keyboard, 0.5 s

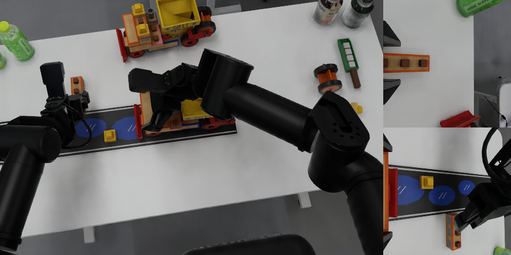R -126 996 368, -64 76 -8, -13 0 99, 95. L -318 1043 425, -9 77 64, 99 0 14, 45. Camera 1113, 0 95 31, 100 0 0

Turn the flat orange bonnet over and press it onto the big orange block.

R> d2 f6 i1 e1 x41 L> d1
